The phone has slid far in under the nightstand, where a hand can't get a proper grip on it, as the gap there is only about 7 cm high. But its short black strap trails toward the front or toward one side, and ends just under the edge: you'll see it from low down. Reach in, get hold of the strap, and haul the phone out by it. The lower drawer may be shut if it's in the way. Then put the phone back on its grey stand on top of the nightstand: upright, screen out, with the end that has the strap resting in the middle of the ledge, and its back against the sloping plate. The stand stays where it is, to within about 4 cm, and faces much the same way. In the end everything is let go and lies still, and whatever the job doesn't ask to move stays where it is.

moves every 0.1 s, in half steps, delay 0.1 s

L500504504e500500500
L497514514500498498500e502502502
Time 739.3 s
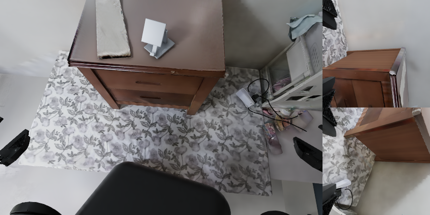C572 R608628278470559574592498539082e601617162 L392626286538528588591505459083e421647182

L495530528498496494500e502504504
L498548542496492492500e504504506
L503566556494492492500e506506508
L511582564492492490500e508508510
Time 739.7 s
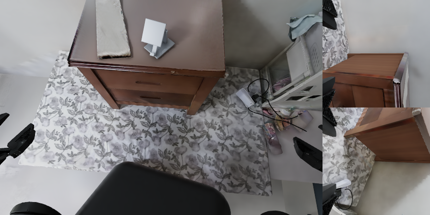C572 R608628278470559574592498539082e601617162 L390634294534528590594500465083e422648183

L519600571489490488500e511508512
L534614575487490489500e515510511
L552630574486492491500e517510511
L569640571484494493500e519510511
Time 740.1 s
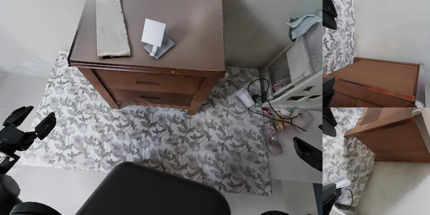C572 R608628278470559574592498539082e601617162 L393653307528533590596493472083e424649185

L589648562482494495500e521510511
L607652551480496497500e523510511
L626650538478498499500e522508509
L635646526480500501500e522508509
